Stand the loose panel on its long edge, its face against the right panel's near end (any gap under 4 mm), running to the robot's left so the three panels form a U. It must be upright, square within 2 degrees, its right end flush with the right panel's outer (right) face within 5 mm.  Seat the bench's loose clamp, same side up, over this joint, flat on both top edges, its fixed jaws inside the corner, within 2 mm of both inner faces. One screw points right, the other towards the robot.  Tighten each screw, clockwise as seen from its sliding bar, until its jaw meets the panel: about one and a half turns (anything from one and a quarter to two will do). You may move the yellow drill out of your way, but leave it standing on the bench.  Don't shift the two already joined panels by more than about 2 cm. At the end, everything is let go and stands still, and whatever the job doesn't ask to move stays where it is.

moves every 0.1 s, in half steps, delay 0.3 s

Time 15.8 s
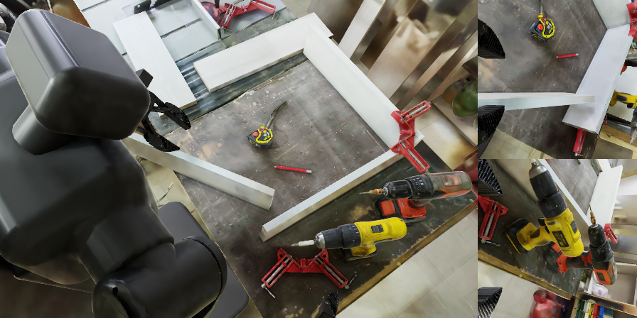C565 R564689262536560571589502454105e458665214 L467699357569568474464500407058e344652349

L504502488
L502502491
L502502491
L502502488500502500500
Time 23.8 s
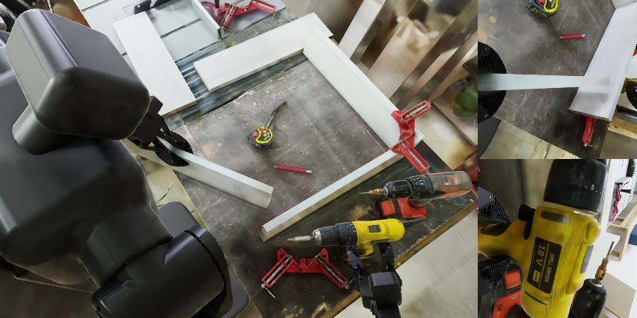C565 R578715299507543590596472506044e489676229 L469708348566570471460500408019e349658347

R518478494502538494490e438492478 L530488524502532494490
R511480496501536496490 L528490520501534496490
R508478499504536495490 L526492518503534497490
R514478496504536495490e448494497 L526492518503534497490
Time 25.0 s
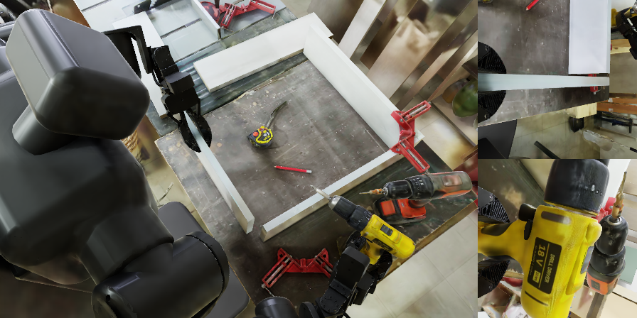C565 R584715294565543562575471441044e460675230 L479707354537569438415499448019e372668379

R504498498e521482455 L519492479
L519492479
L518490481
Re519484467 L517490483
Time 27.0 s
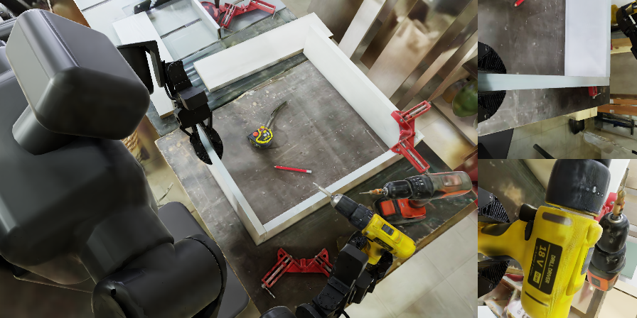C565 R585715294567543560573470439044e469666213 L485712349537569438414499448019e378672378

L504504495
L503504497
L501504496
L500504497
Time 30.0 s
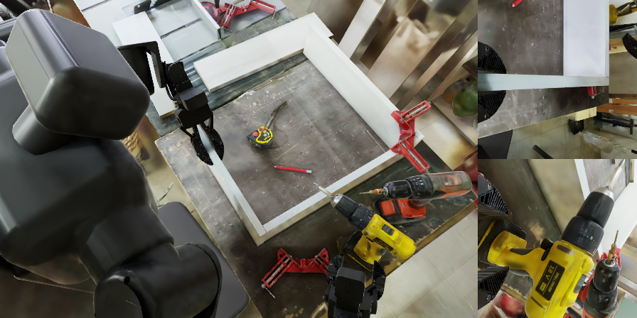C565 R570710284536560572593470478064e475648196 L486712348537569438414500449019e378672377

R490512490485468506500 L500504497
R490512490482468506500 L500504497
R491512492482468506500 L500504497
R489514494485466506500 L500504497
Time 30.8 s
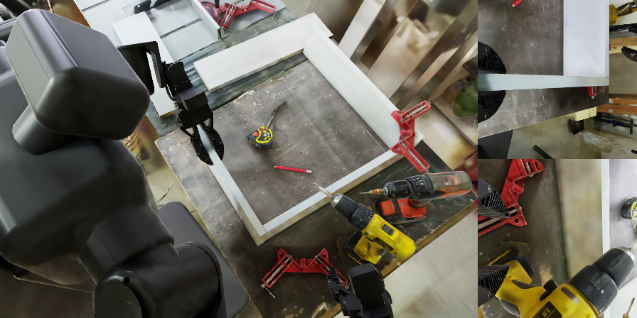C565 R564715281496577563594481529059e499637194 L486712348537569438414500449019e378672377

R493512497492482504495 L500504497
R497512497492482504500 L500504497
R496510499493486505500 L500504497
R497510497493488502500 L500504497
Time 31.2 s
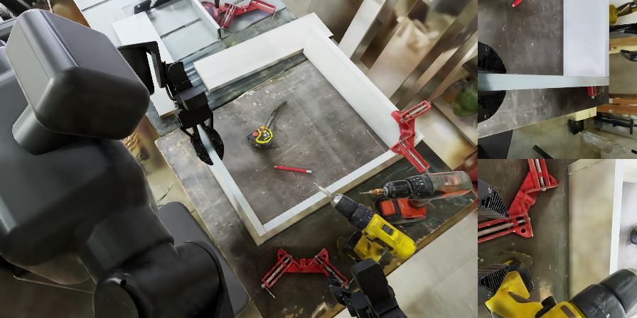C565 R563717280485581556589486544056e508634196 L486712348537569438414500449019e378672377

R496508499493486502500 L500504497
R496508499495486503500 L500504497
R498508499495488503500 L500504497
R495510496495490503500 L500504497
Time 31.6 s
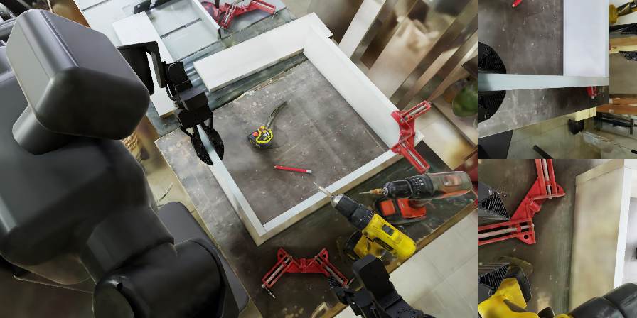C565 R562719280478584550584490553055e515631198 L486712348537569438414500449019e378672377

R497506497496490502500 L500504497
R497508497495490503500 L500504497
R498508499493490502500 L500504497
R497508497493488502500 L500504497
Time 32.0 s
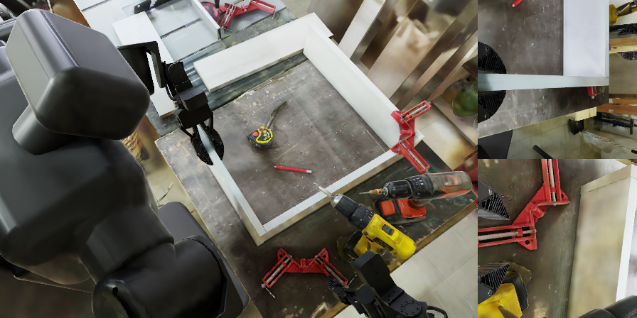C565 R562721279473585546580494560055e521629201 L486712348537569438414500449019e378672377

R496506499496488502500 L500504497
R498508499496488502500e507518513 L500504497
R498508499495488503500 L500504497
R499504504499494502500 L500504497
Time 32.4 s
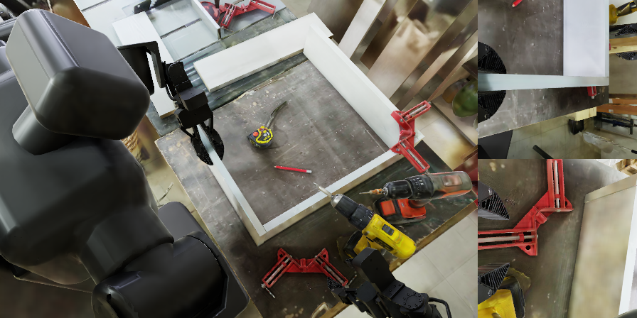C565 R561722279468586540575498566055e525628204 L486712348537569438414500449019e378672377

R501500506 L500504497
L500504497
L500504497
L500504497
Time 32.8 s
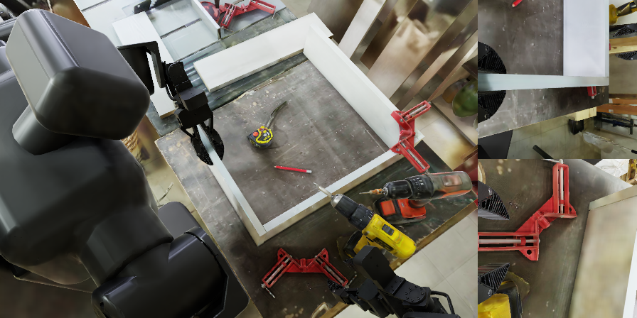C565 R561723279465586536572500569055e526631206 L486712348537569438414500449019e378672377

L500504497
L500504497
L500504497
L500504497
R499508502500500500491 L500504497
R497516503500500500491 L500504497
R497518503499500502494 L500504497
R499516502 L500504497
R500514503 L500504497
R499514502 L500504497
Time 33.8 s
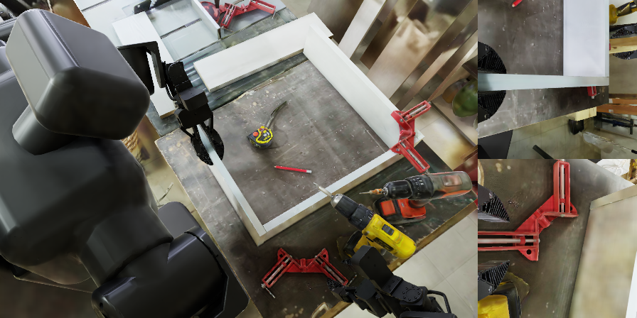C565 R560726279465586536572500570047e525633206 L486712348537569438414500449019e378672377

R499512502 L500504497
R498512499 L500504497
R498510499 L500504497
R500506500 L500504497
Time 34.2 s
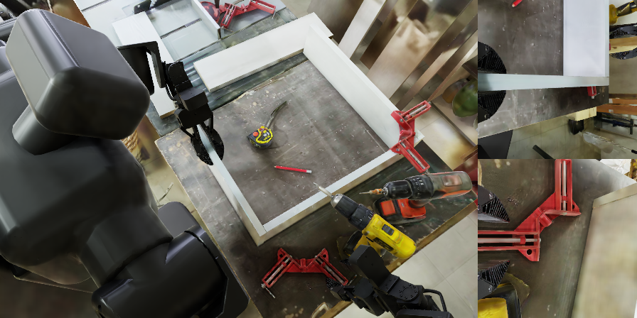C565 R560728280465586536572500570047e525636207 L486712348537569438414500449019e378672377

R500506500 L500504497
R500508500 L500504497
R498510499 L500504497
R498508499 L500504497
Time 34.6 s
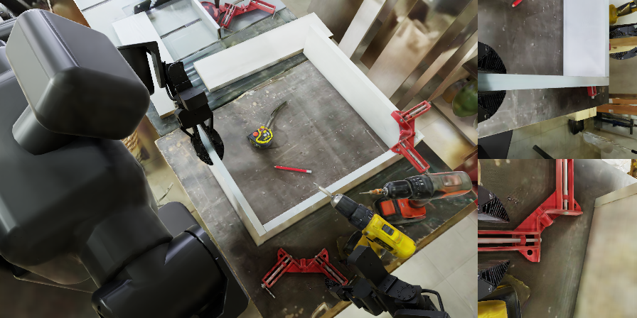C565 R560730280465586536572500570047e524637208 L486712348537569438414500449019e378672377

R500508497 L500504497
R501508498 L500504497
R500508500 L500504497
R500508500 L500504497
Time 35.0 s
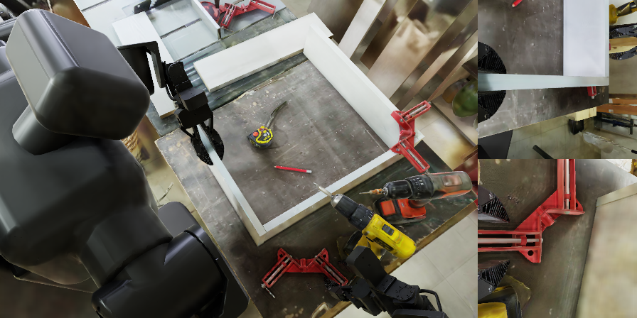C565 R560731280465586536572500570047e524639208 L486712348537569438414500449019e378672377

R498508499 L500504497
R498510499 L500504497
R500506500 L500504497
R500502500498500499460 L500504497
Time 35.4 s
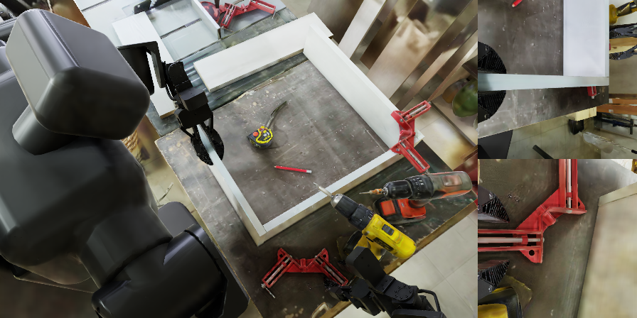C565 R560733280465586536572500570047e524640209 L486712348537569438414500449019e378672377

R501500498498500499460 L500504497
R501500498500500500462 L500504497
R501500498500500500472 L500504497
R501500498500500500472 L500504497
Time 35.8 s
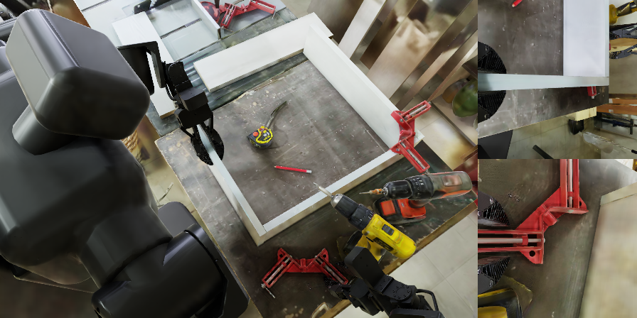C565 R560734280465587536572500570029e524641209 L486712348537569438414500449019e378672377

R501500498500500500472 L500504497
L500504497
L500504497
L500504497
L500504497
L500504497
L500504497
L500504497
L500504497
R488454493 L500504497
R477410487 L500504497
R480400487496500499490 L500504497
R480438489494500501490 L500504497
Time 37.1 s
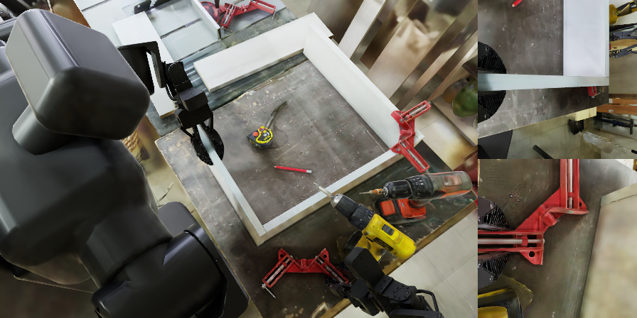C565 R559731279465586536573501569029e524636207 L486712348537569438414500449019e378672377

R476430491496502502490e449514467 L500504497
R479402494496506502490 L500504497
R488380503498506499490 L500504497
R487422513500506497490 L500504497
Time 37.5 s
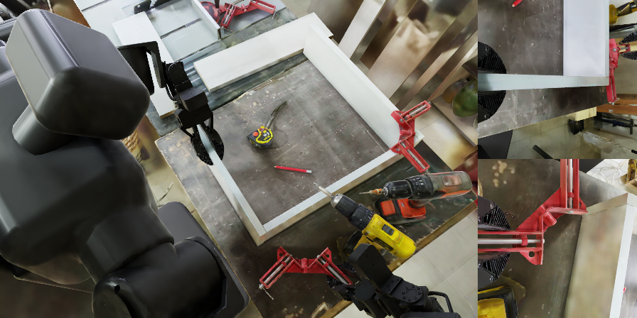C565 R556715276465588533573504568029e522624201 L486712348537569438414500449019e378672377

R482468522498506499490 L500504497
R477488522497506500490 L500504497
R477488522496506499490 L500504497
R477488522496504499490 L500504497
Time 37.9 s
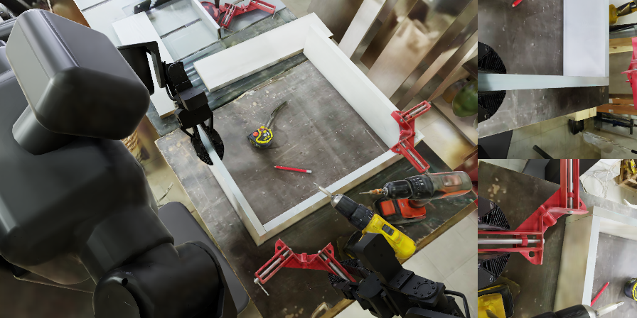C565 R553699277467588533577505564029e515627196 L486712348537569438414500449019e378672377

R477488522497504500490 L500504497
R480486522497504500490 L500504497
R480492522496504502490 L500504497
R480496525496504499490 L500504497
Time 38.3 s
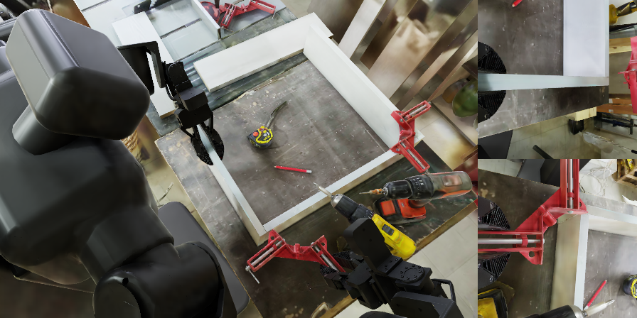C565 R549697281468589531580507560029e515627196 L486712348537569438414500449019e378672377

R479500527496504499490 L500504497
R476500527496504502490 L500504497
R477500525496504502490 L500504497
R477500525496504499490 L500504497
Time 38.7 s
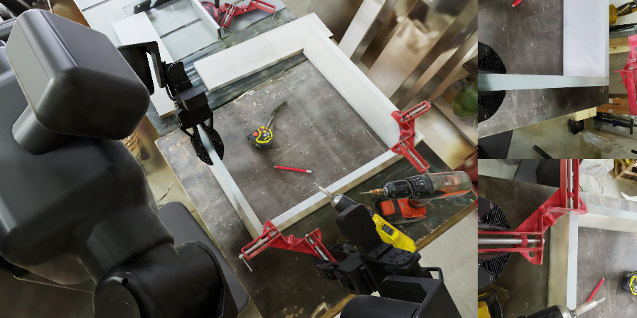C565 R545697286469590530582510556029e517625197 L486712348537569438414500449019e378672377

R477500525496504499490 L500504497
R478498521 L500504497
R481500518497500500490 L500504497
R482500519 L500504497
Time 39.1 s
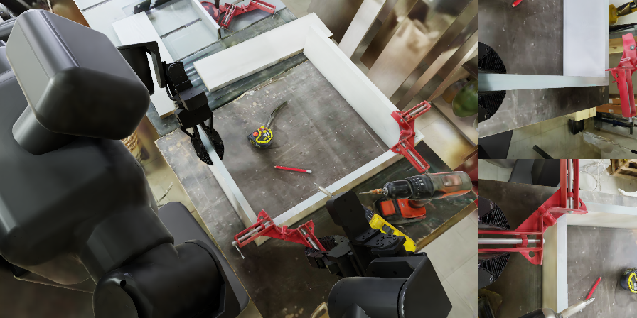C565 R541697290470591528585512552029e521623200 L486712348537569438414500449019e378672377

R483500517 L500504497
R486500514 L500504497
R487502513500500500490 L500504497
R487500513 L500504497
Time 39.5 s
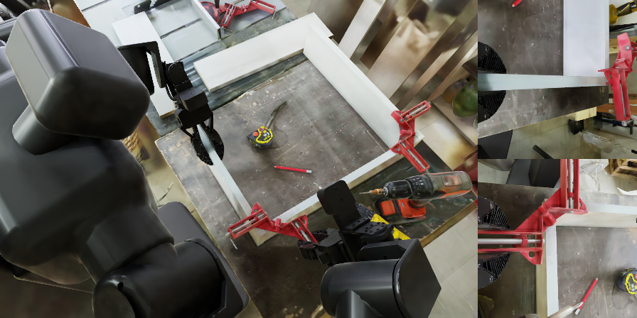C565 R538697294470591527585513551029e525620202 L486712348537569438414500449019e378672377

R488500511 L500504497
R488500511500500500490 L500504497
R490500510 L500504497
R491500508 L500504497
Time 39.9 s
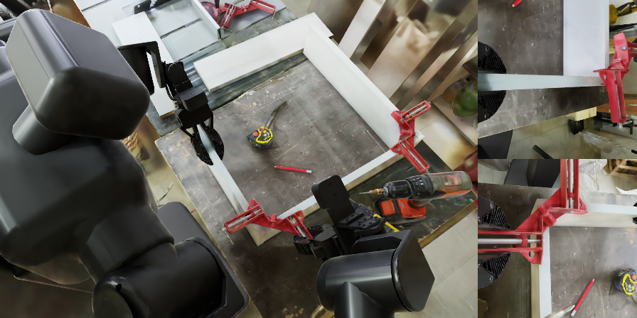C565 R536698296470591527585513551029e527618203 L486712348537569438414500449019e378672377

R492500507 L500504497
R492500507 L500504497
R491498508498500499490 L500504497
R491498508 L500504497
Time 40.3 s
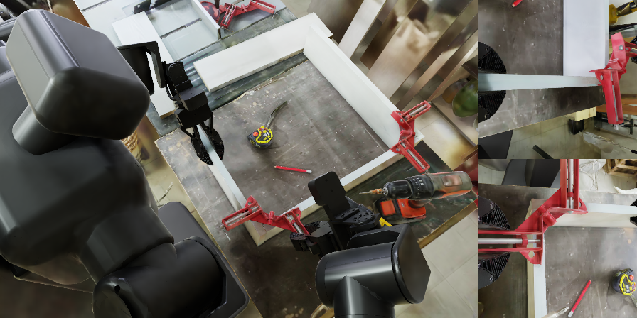C565 R535698297470591527586513550029e529616205 L486712348537569438414500449019e378672377

R494498508 L500504497
R492500507 L500504497
R492500507 L500504497
R492500507 L500504497
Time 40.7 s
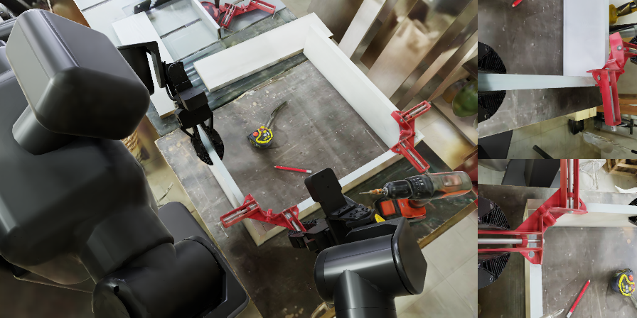C565 R534698299470592527586513549029e531614206 L486712348537569438414500449019e378672377

R492500507 L500504497
R491500508499500502490 L500504497
R494498508 L500504497
R500498503 L500504497
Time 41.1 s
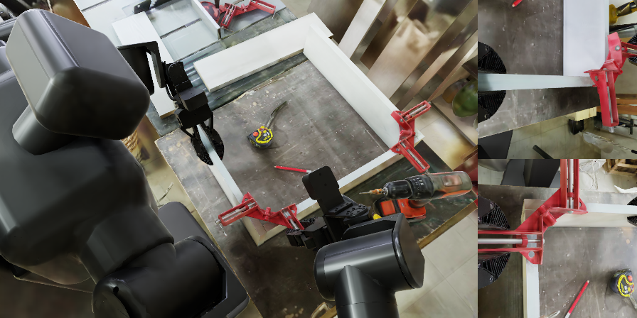C565 R533699300471592527586513549029e533612208 L486712348537569438414500449019e378672377

L500504497
L500504497
L500504497
L500504497
